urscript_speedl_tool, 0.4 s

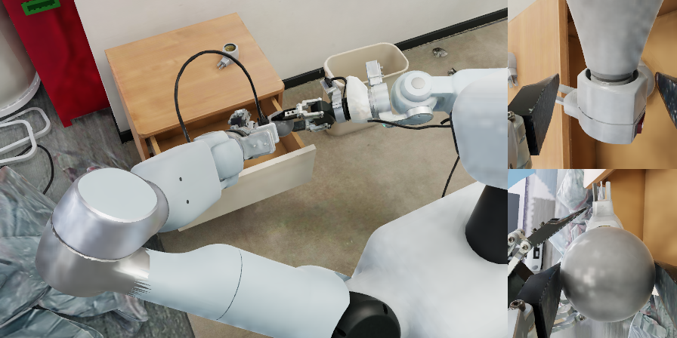R 63 860 716, -93 36 2, 35 90 26, 58. L 2 881 716, 22 63 75, 27 70 -66, 64. Camera 1393, 0 82 57, 100 -1 0

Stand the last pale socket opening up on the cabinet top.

speedl(in_tool([-0.002, 0.001, -0.001, -0.19, 0.11, 0.02]), a=5) # right
rq_move(212) # right
speedl(in_tool([-0.014, -0.002, 0.019, 0.02, -0.21, 0.01]), a=5) # left
rq_move(104) # left
